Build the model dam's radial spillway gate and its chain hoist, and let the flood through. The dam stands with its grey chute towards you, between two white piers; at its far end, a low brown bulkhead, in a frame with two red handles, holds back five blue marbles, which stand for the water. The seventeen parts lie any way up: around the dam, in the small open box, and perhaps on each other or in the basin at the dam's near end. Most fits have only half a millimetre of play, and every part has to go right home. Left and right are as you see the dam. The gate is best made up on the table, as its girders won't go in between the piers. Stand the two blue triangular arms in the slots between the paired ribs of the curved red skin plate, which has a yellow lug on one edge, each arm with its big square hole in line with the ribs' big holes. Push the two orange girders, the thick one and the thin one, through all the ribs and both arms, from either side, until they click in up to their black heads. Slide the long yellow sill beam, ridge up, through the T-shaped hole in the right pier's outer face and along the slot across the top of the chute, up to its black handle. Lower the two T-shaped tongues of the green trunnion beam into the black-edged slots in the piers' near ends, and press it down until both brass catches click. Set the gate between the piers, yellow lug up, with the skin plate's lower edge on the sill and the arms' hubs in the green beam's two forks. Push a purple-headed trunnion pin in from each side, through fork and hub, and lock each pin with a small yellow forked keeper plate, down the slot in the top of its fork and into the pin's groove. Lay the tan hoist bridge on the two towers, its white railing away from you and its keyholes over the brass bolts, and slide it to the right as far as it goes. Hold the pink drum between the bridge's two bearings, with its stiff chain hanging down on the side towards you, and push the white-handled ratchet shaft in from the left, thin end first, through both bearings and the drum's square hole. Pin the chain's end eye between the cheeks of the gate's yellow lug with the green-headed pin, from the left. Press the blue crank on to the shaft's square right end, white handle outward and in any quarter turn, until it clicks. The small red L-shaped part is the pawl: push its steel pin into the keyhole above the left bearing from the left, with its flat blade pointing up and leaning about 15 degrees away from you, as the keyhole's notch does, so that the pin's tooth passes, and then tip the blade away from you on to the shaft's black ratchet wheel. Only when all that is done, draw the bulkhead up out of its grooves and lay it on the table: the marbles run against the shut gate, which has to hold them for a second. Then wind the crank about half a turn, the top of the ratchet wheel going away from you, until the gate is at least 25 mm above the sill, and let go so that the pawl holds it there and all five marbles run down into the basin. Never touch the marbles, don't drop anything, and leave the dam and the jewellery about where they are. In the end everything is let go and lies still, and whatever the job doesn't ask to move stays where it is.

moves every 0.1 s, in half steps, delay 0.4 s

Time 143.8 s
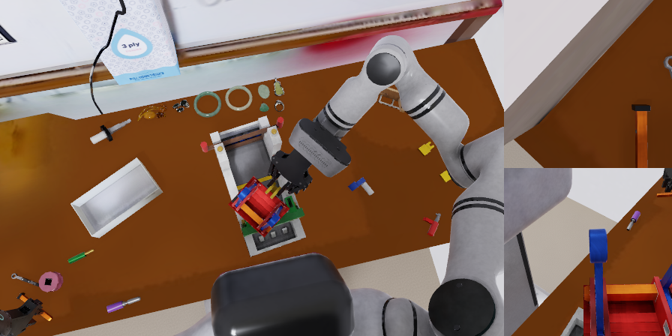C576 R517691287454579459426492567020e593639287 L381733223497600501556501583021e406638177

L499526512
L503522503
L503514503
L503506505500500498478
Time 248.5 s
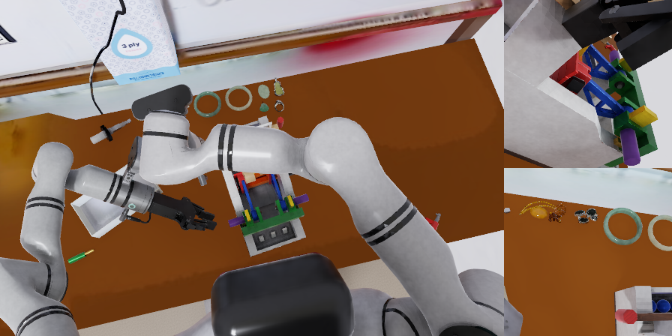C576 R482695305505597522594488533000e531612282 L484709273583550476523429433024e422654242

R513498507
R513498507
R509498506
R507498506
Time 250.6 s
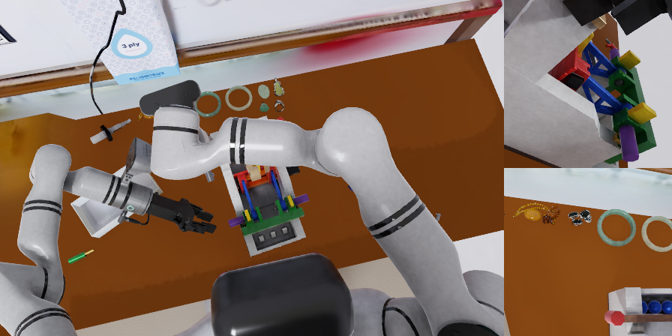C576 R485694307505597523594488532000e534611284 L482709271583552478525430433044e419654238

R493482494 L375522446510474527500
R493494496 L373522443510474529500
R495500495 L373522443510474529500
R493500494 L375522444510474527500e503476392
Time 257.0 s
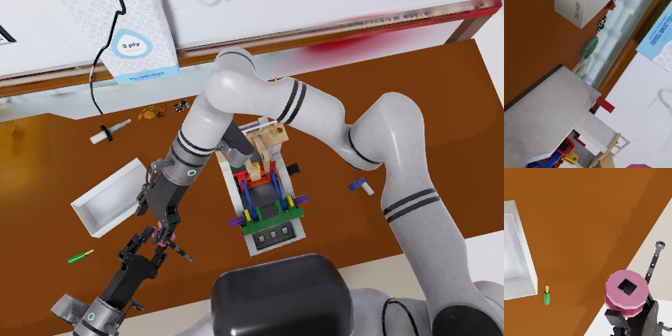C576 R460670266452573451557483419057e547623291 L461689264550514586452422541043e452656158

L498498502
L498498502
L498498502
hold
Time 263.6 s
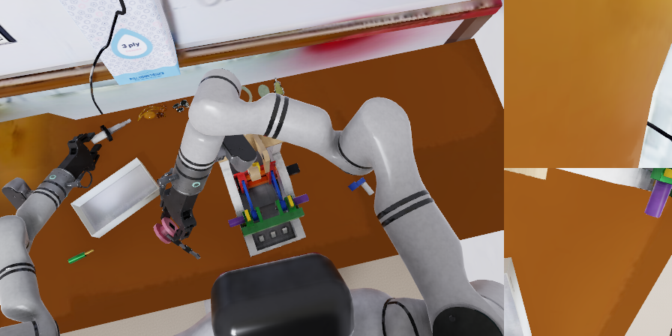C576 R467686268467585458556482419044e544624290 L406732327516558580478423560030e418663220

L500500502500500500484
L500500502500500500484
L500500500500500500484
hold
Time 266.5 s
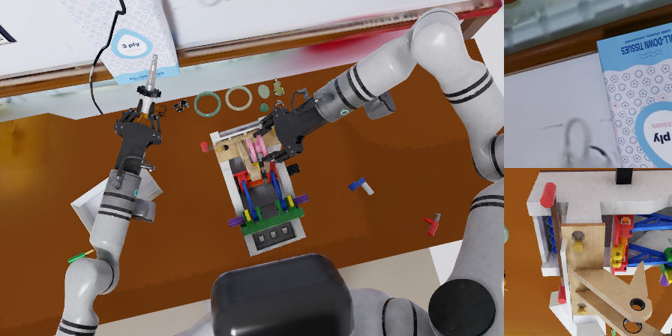C576 R510668302434571477533500406044e599631287 L456672326520505598403483520017e423667196

L549468499464504494490
L550468497466504497490
L546468498467502499490e512396603
L546470498467502503490
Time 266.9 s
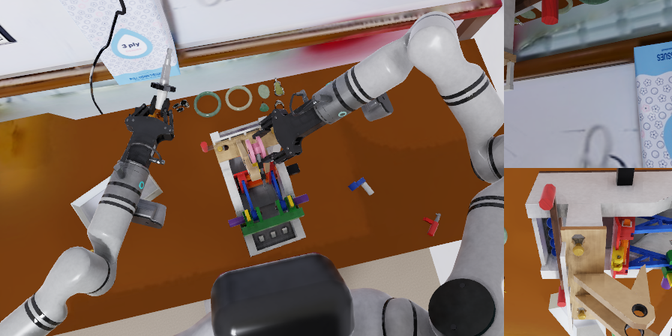C576 R510669302434571477533500406044e598632287 L464667325523524594403500524017e405647214

L545474500466500505490
L545472500468500505490
L546474498470500508490
L541478499470500508490
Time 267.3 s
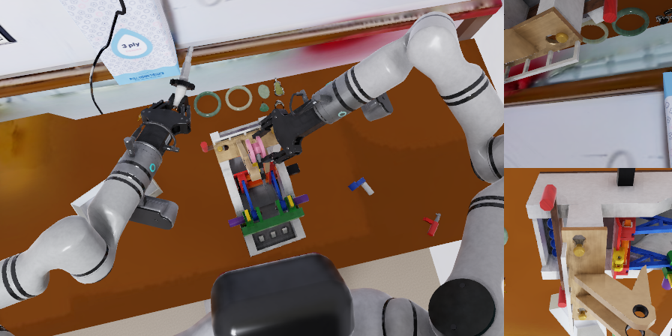C576 R510669302434571477533500405044e598632287 L474663324526548584403510524017e404626236

L539484498474500508490
L536488496475498509490
L529494496482500508490
L523496497487500505490
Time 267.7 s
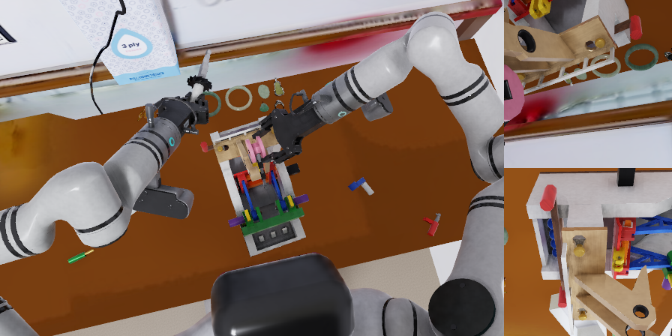C576 R510669302434571477533500405044e598632287 L482659323522568569403511520017e413608250

L511500498493500503490
L506498499
hold
hold
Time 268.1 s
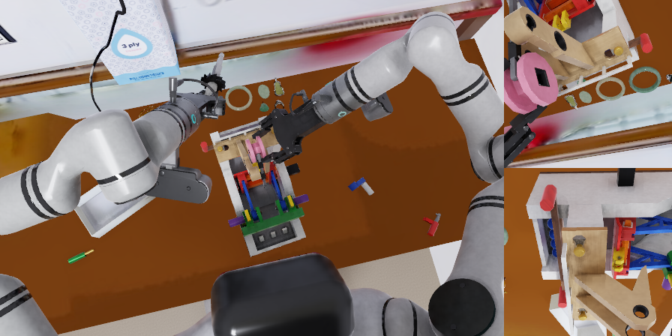C576 R510669302434571477533500405044e598632287 L487658323517580558402509517017e424601258

R500502500500500502490
R500504498
hold
R500498500
R500500500
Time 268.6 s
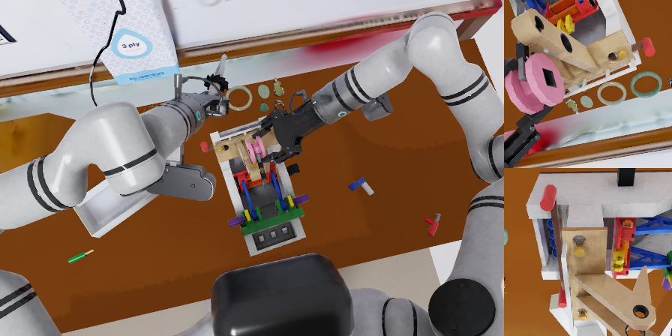C576 R510670302434571477533500406044e598632287 L488658323517581556402508517017e426600259

R500502500
R500506500
R500506500
R500508500
R500508500
R500508498
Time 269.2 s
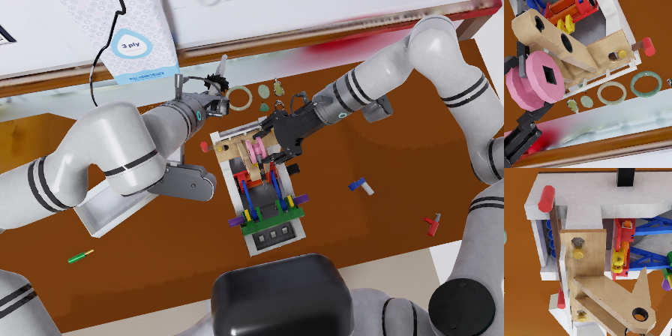C576 R510670302433571477533500405044e599633286 L489658323517581556402508517017e426600259

R500508498
R500510498
R500508500
R500510500
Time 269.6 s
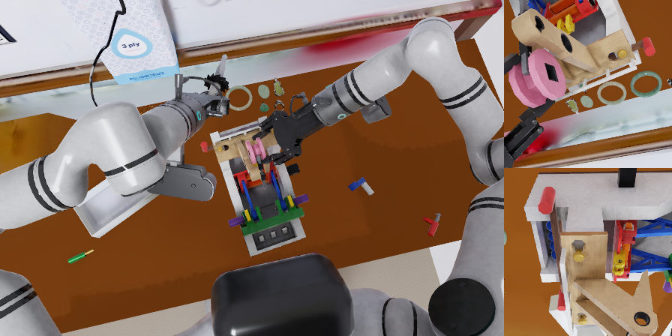C576 R510672302433571477533500405044e599633286 L489658323517581556402508517017e426600259

R500510500
R502508500
hold
hold
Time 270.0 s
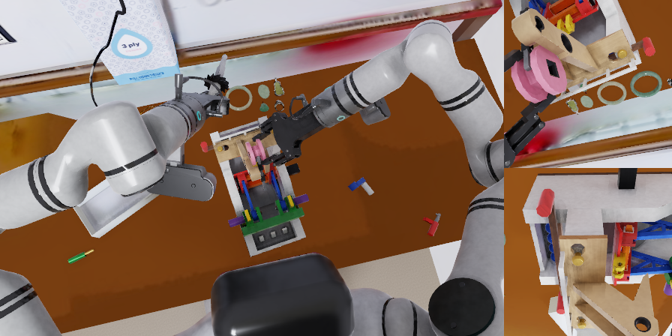C576 R510673302433571477533500405044e599634286 L489658323517581556402508517017e426600259

hold
R500504500
R500508500
R500512498509500504490
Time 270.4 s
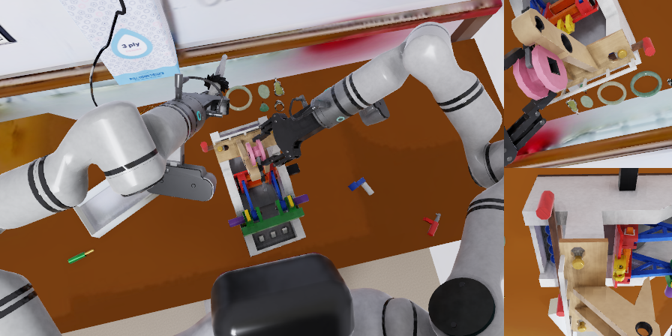C576 R510674302433571477533500405044e599635285 L489658323517581556402508517017e426600259

R500516498521500509490
R502518498526500510490
R502518498526500510490
R502510498515502505490
R502508498511502505490
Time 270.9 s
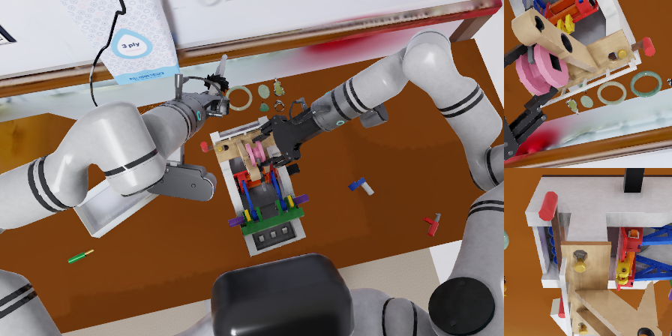C576 R510676302432570480533506406044e601637284 L489658323517581556402508517017e426600259

R500508500517500506490
R500508500513500505490
R500504500509500504490
R500504500507500504490
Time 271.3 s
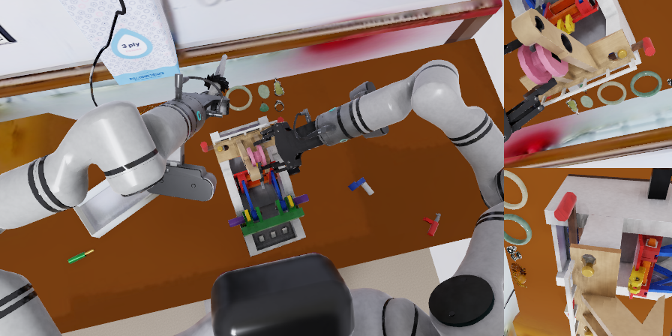C576 R510679301428569491532522408044e607642277 L489658323517581556402508517017e426600259

R500504500507500504490
R500504500509500504490
R500504500510500502490
R500504500508502502490
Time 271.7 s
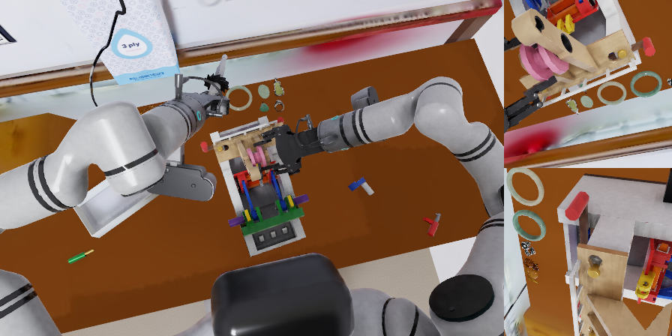C576 R511680301426567497531531410044e609645273 L489658323517581556402508517017e426600259

hold
hold
hold
hold
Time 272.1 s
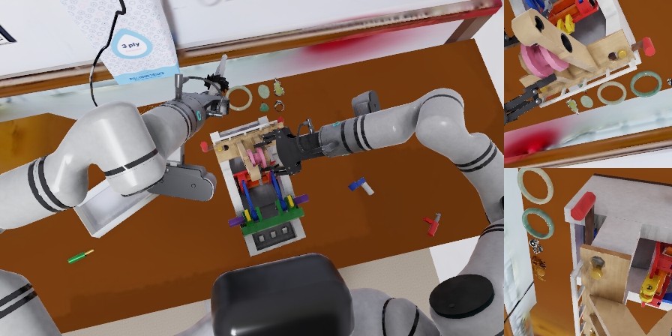C576 R511681301424565501531537412044e610647270 L489658323517581556402508517017e426600259

L490514490498502500490
L482528482
L468544470498506500490
L461556465500510500490
L448570456498508500490
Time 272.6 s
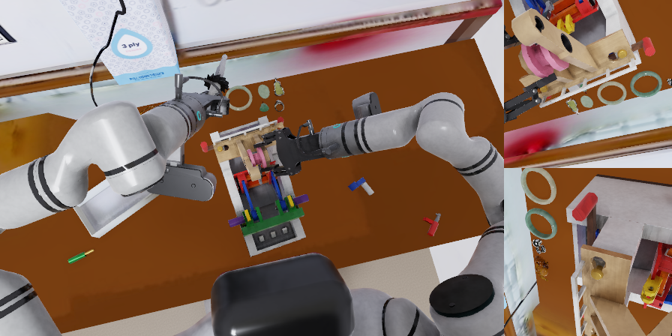C576 R511682301424565502530538412044e611648269 L488658322517581556402508518017e425600258

L444580447498510498490
L443586444498510498490
L443588444497510497490
L445586443497510497490
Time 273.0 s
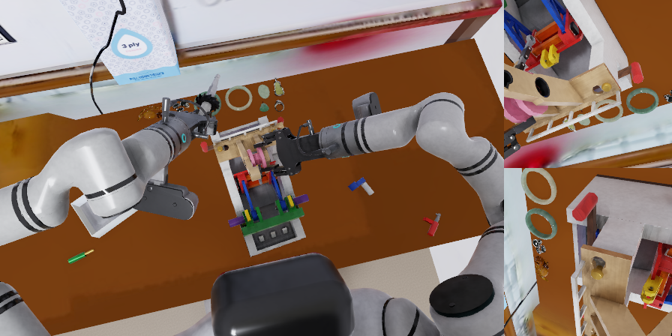C576 R511682301424565502530538412044e611648269 L482668316520581555403508523017e416606253

L445586441498510498490
L455578445498508498490e468548415
L462570451497506497490e478540425
L468574448497508497490
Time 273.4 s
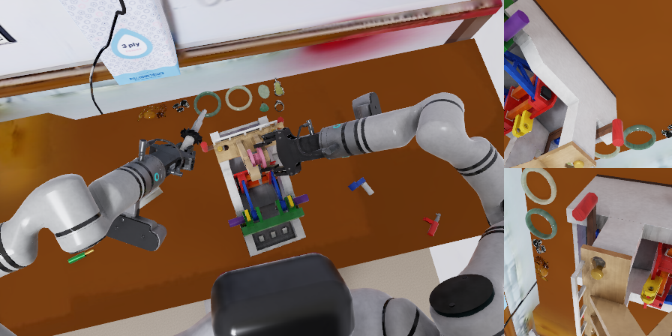C576 R511682301424565502530538412044e611648269 L472684305526581552406509533017e404615239

L465584445498510498490
L465586443499510496490
L469582444499508496490
L476572450499506496490
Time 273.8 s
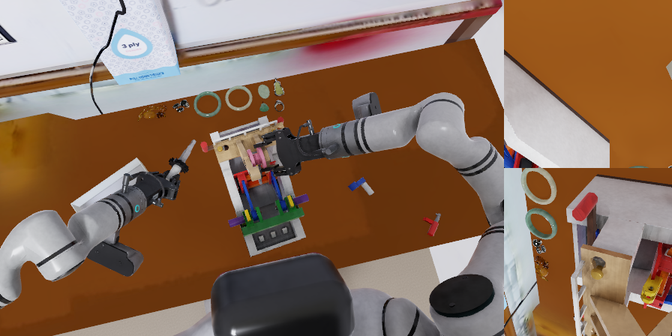C576 R511682301424565502530538412044e611648269 L463700294530582549409509540017e397624222

L483562455499506496490
L489550465498504498490
L494544472498504498490
L499534485
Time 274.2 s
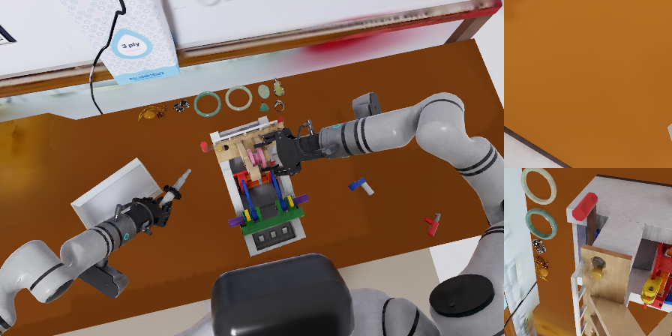C576 R511682301424565502530538412044e611648269 L457717283535581546413510548017e396627210

L499528496
L505512503
L504502499
hold
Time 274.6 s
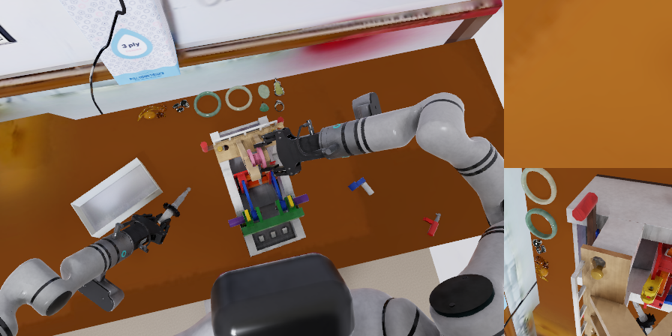C576 R511682301424565502530538412044e611648269 L454728276538582544415512552017e396629207

hold
hold
L502502500
L502506500
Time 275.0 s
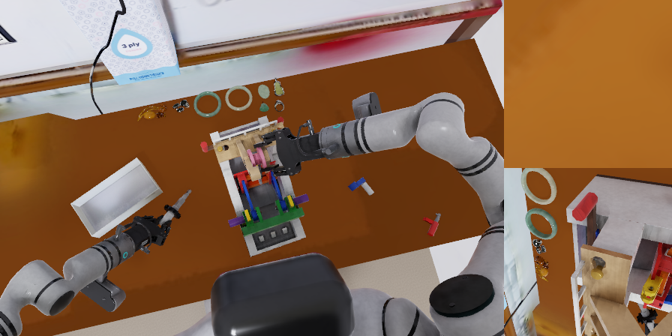C576 R511682301424565502530538412044e611648269 L454731276539581544415512552017e396631208

L500510500
L500512500
L500512500
L502510500
L502506500500500500514
L502502500500500500511
L500500500500500500509
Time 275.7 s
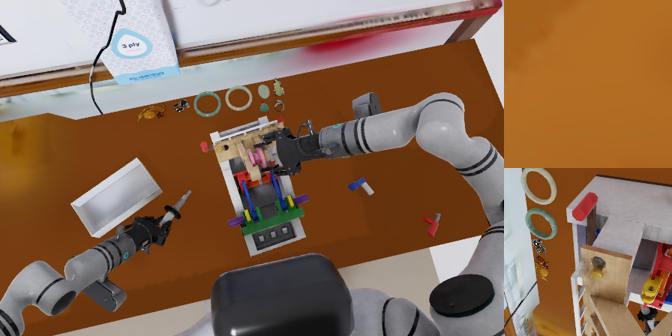C576 R511682301424565502530538412044e611648269 L454733276538581544415512552017e397632208

hold
hold
hold
hold
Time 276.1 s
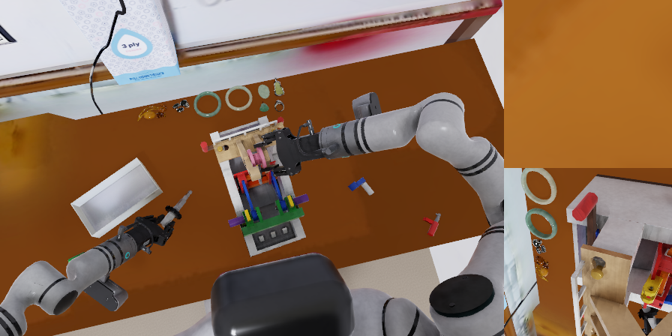C576 R511682301424565502530538412044e611648269 L454734276539581544415512552026e397633208

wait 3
L492484490
L483468482
L480472487499496494500
L483482494501492488500
L483484511503490488500e500444564
L486486515503490486500
L489486520503490486500e502492511
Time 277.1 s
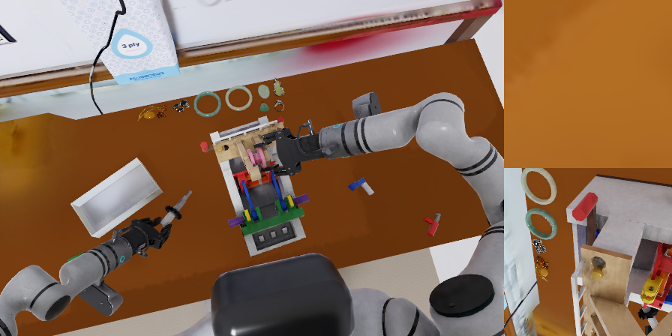C576 R511682301424565502530538412044e611648269 L453730273540581544416514552027e396628208

L494492507503498488500
L493494505500492482500
L491494504499490477500
L488490508496484464500
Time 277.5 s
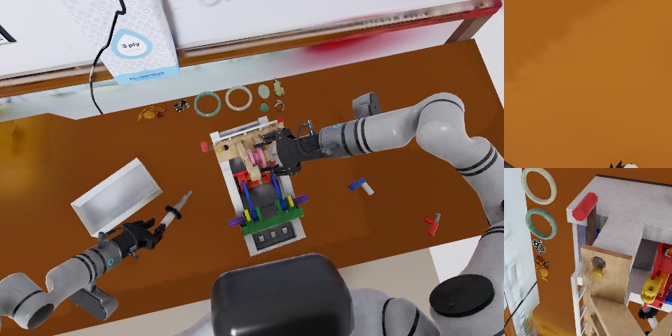C576 R511682301424565502530538412044e611648269 L450728273544576547413523544027e395618217

L483488511494480454500
L484490507494484454500
L490490506493484456500
L495490505494488464500
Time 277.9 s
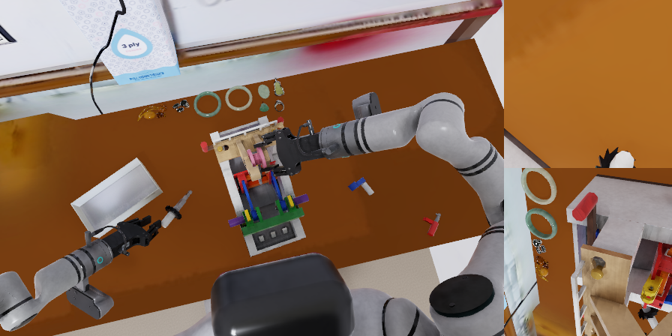C576 R511682301424565502530538412044e611648269 L448726275552569550415538535027e395621216

L497492503494492470500
L500496502497494479500e511544488
L502498500496496483500e512538484
L500500498498498491500
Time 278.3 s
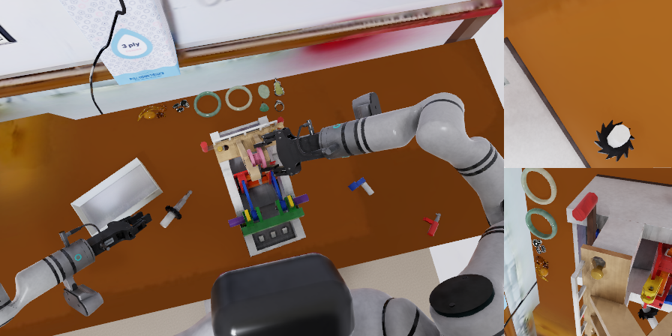C576 R511682301424565502530538412044e611648269 L443723278564553555427565522027e397630215

hold
hold
hold
hold
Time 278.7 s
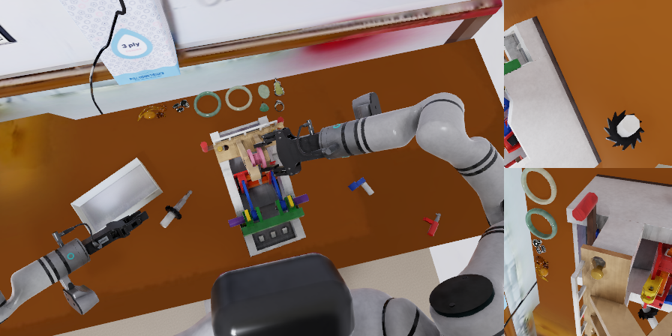C576 R511682301424565502530538412044e611648269 L442722278569545556437576516027e399637213

L517510498496506501500
L528522496489512502500
L540530496487518503500
L544536495487520505500e512516529
L543532499489518504500e512520519
L536530504493512505500
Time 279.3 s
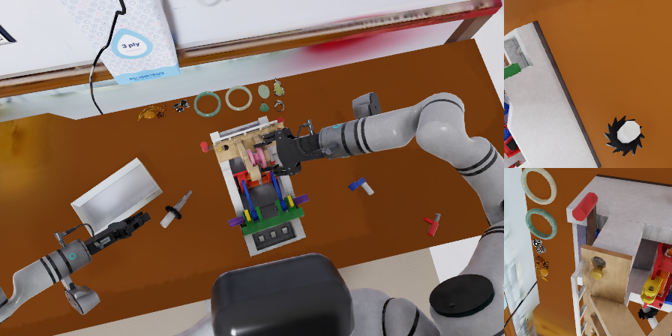C576 R511682301424565502530538412044e611648269 L444724278570547554437576516027e399638214

L527522508495506503500
L523516509
L515512507e508520490
L507512506e506520483
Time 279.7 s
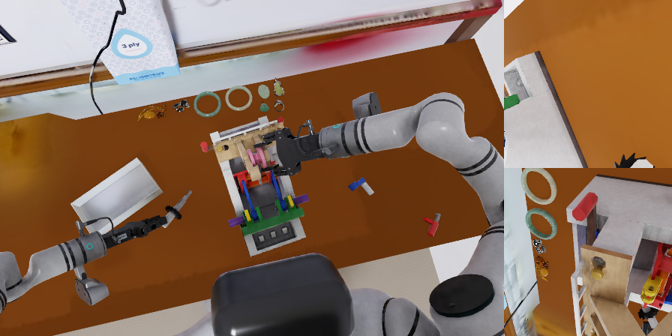C576 R511681301424565502530538412044e611648269 L453730277575553540438576516027e401641220

L500510498502500502473
L500504498500500500473
L500500500500500500484
L498500502500500500484
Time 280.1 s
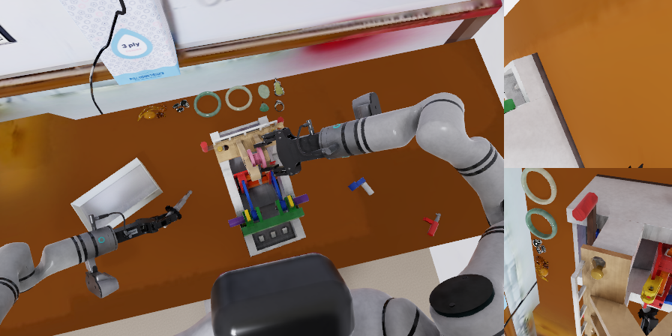C576 R511681301424565502530538412044e611648269 L457733279575553538438576517027e403644221

L500500502500500500484
hold
hold
hold
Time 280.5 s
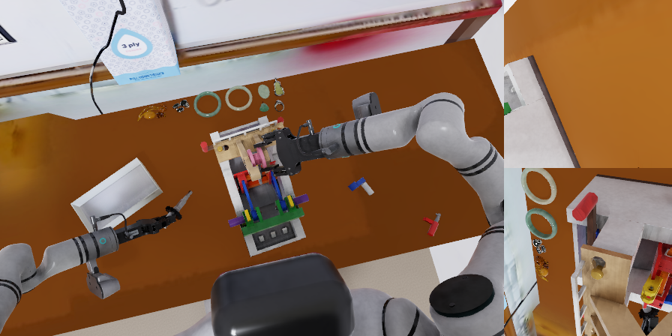C576 R511681301424565502530538412044e611648269 L457734278575554538437576517016e404645220

hold
L500484500
L500468500
L507448508507510504490
L513436513515520507490
L528418521525532510490e484454509
L536408524530538511490e488452516
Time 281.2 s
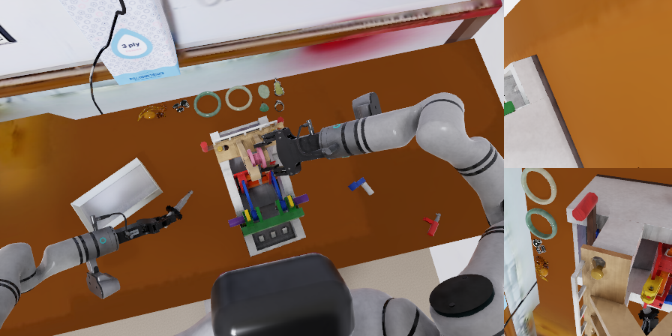C576 R511681301424565502530538412044e611648269 L458732278576553538438576517016e403643220

L540404525533542509490
L542402524533544509490
L544404524533542507490
L540410521532538505490
